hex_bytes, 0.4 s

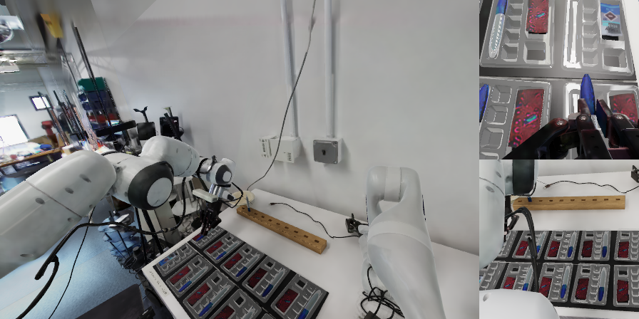R -255 581 717, -45 77 -44, -73 -4 68, 14. Camera 644, -5 34 94, 99 16 0

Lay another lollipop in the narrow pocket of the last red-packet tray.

7C07FD85580D7FD7FDFFF
